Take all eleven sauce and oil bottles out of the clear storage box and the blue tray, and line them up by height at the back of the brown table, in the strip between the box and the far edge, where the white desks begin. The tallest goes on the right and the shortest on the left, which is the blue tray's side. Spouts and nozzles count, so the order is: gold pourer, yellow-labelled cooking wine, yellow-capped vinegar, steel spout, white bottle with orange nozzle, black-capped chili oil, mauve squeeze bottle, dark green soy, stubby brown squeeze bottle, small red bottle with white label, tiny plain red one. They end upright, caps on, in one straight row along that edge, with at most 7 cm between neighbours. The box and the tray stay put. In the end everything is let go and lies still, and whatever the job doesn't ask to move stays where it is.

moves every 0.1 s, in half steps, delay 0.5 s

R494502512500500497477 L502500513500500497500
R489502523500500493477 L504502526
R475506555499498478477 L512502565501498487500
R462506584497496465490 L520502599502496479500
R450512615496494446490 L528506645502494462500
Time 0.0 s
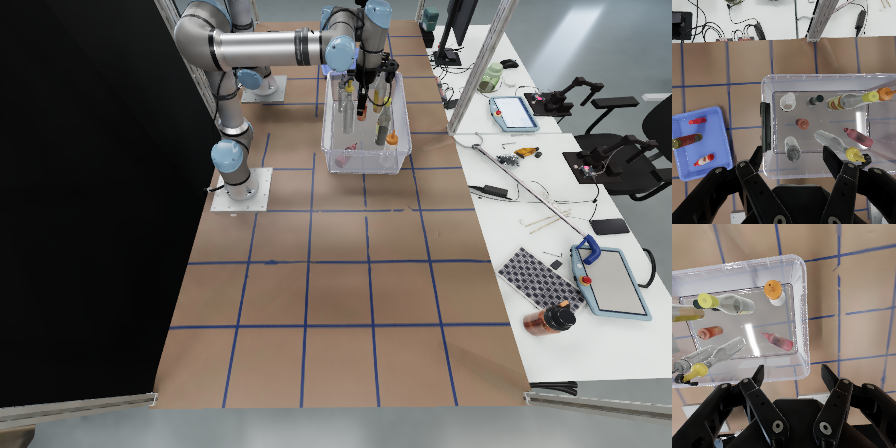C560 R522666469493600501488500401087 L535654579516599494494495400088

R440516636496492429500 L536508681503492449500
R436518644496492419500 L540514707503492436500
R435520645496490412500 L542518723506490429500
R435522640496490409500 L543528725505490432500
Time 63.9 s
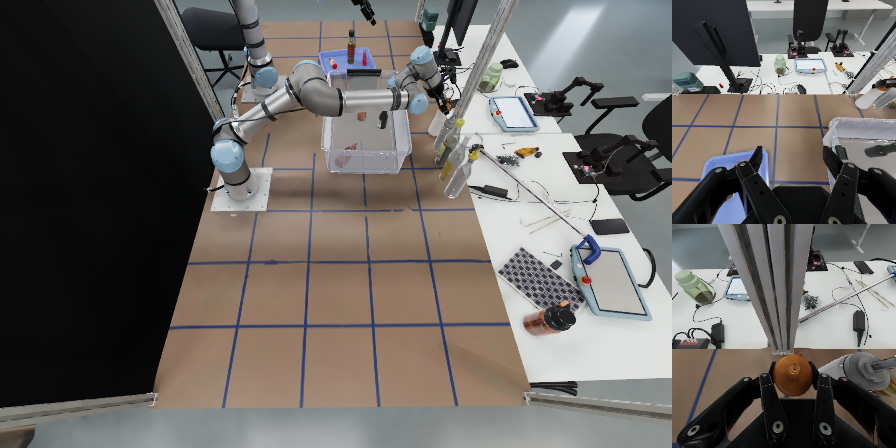C560 R631710525562579500500500400053 L550666636564577501501500400088

R500516500
R500522500
R500526500
R500528500
R500528500
R498524501
R498520501
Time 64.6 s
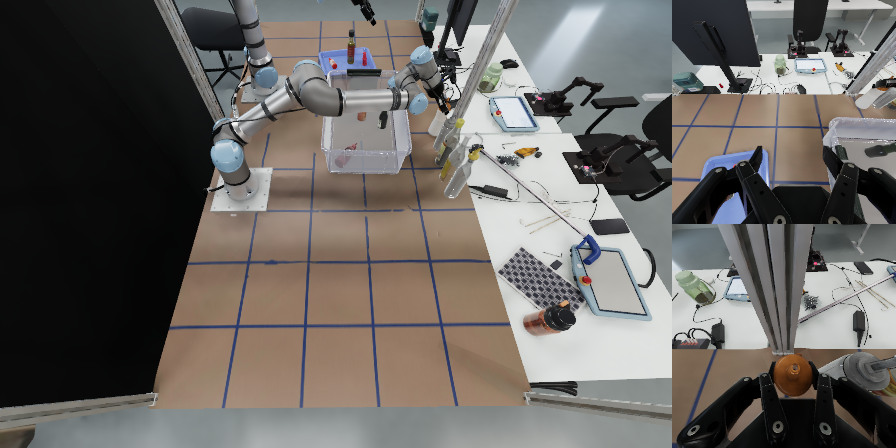C560 R631710525562579500500500400053 L550666636564577501501500400088

R498516501
R500514500
R500512500
R500510500
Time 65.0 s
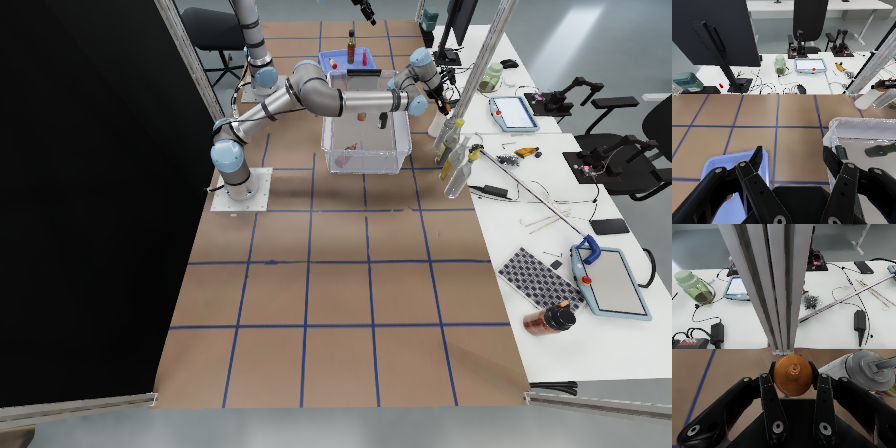C560 R631712525562578500500500400053 L550666636564577501501500400088

R500508500
hold
hold
R498502501498500501522
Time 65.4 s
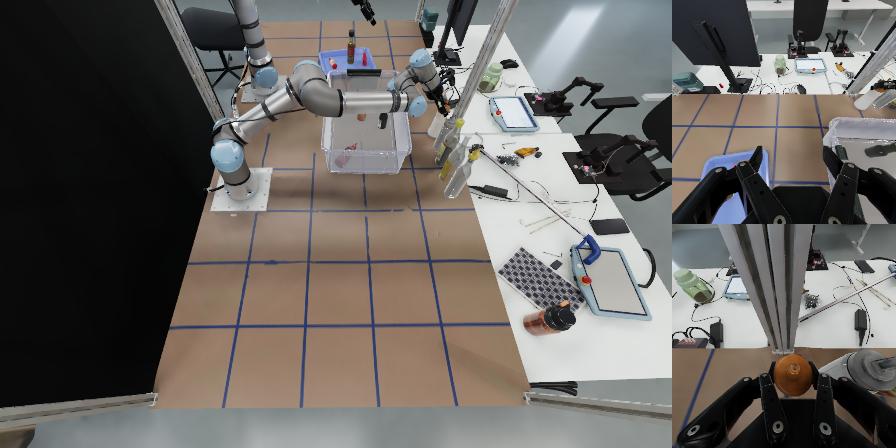C560 R631713525562579500500500400053 L550666636564577501501500400088

R498502501498500501522
R497502500498500501522
R497502500498500501522
R498500501500498500519
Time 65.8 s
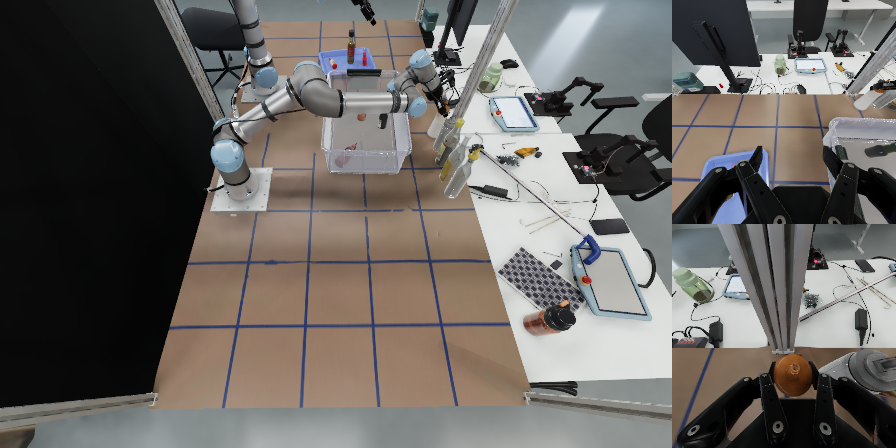C560 R631714525562579500500500400053 L550666636564577501501500400088

hold
hold
R500494503
R500492500
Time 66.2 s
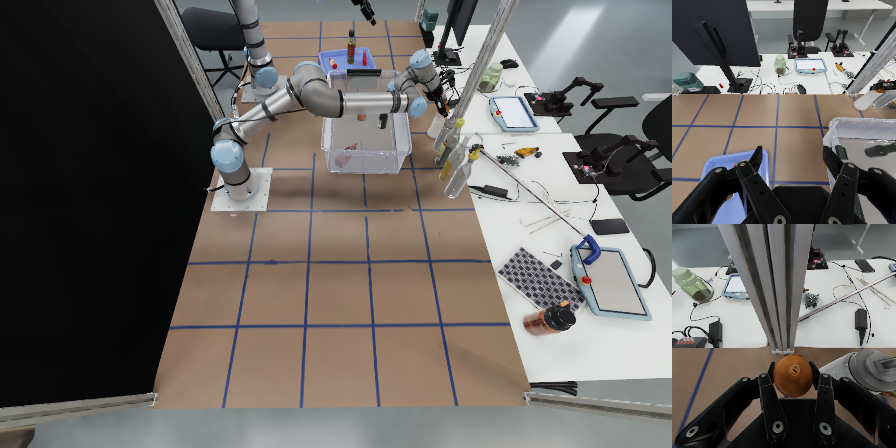C560 R631714525562579500500500400064 L550666636564577501501500400088

R502492499
R502494499
R502496499
hold
